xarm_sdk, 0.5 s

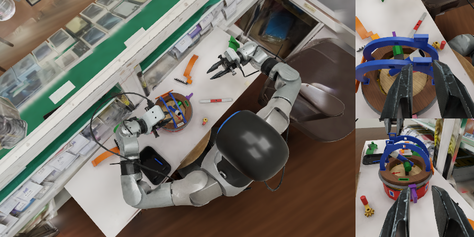R 264 -180 159, 22 96 -17, 98 -22 0, 20. L 249 49 162, -19 -84 -51, -97 23 -1, 18. Camera 82 155 919, 18 -16 -97, -67 -74 0
right.set_servo_cartesian([263.6, -180.2, 158.7, 179.0, -80.2, 78.4])
right.set_gripper_position(210)
left.set_servo_cartesian([249.4, 49.2, 161.8, -179.0, -59.6, -104.2])
left.set_gripper_position(189)

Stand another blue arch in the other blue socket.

right.set_gripper_position(206)
left.set_servo_cartesian([249.0, 49.6, 161.5, -178.9, -59.6, -104.3])
left.set_gripper_position(0)
